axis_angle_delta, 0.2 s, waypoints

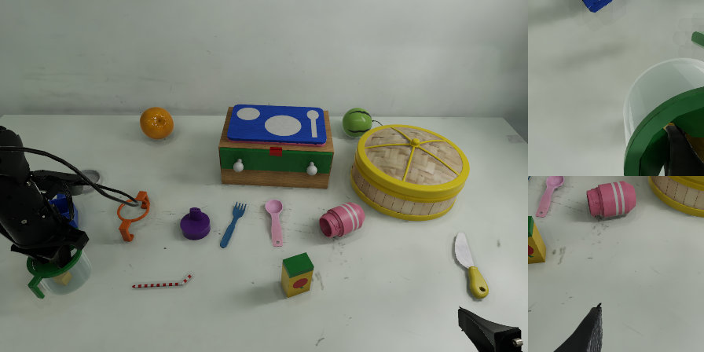R 185 -251 169, 80 20 -57, 23 -97 -1, 100. L 330 340 51, 1 0 -100, -21 -98 -1, 18. Camera 12 19 520, 74 -1 -67, -1 -100 1

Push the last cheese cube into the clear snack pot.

right position: 0.0 0.0 0.0; rotation: 0.93 0.01 0.38 0.1
left position: -0.1 0.0 -0.5; rotation: -0.24 0.95 0.18 0.8; gripper: 1.5
